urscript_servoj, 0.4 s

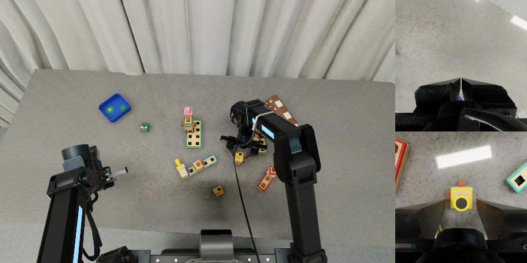R joints 15 142 102 -64 -7 31, 374 -120 48, -27 7 -96, 27 96 0, 46. L joints 19 73 46 -46 0 1, 244 334 203, 29 11 -95, -31 95 2, 2. Camera 55 30 936, 43 1 -90, -1 -100 -2
servoj([0.2683, 2.4711, 1.7763, -1.1168, -0.1250, 0.5347]) # right
rq_move(115) # right
servoj([0.3289, 1.2657, 0.8005, -0.7961, -0.0017, 0.0143]) # left
rq_move(248) # left

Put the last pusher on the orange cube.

servoj([0.2627, 2.4534, 1.8202, -1.1756, -0.1237, 0.5294]) # right
rq_move(114) # right
rq_move(247) # left
